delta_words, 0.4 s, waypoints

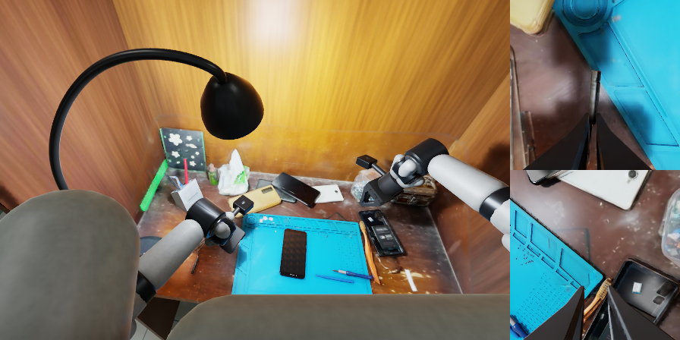R 333 609 456, -31 94 14, 83 20 52, 19. L -66 661 362, 17 94 29, 78 5 -62, 6. Base. Camera 705, 0 72 70, 100 0 0

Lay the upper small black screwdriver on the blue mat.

R left 74 up 38 near 46 tipnear 15 ccw 13 tipleft 12 open 1 L right 54 up 26 near 11 tipaway 13 cw 25 tipleft 10 close 4 B500500500
